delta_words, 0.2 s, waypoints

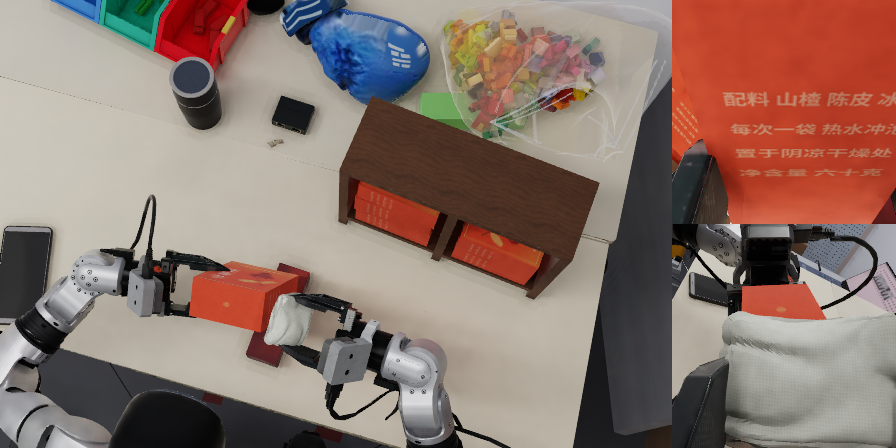R -49 1112 213, -93 15 34, 23 -49 84, 56. L -151 1208 275, 99 7 -11, -13 46 -88, 49. Camera 1392, 0 96 29, 100 0 0

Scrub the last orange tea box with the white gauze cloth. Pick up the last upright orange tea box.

R left 20 up 17 near 7 tipnear 4 ccw 4 tipleft 6 close 40 L left 17 up 21 near 19 tipnear 6 cw 4 tipright 8 close 43
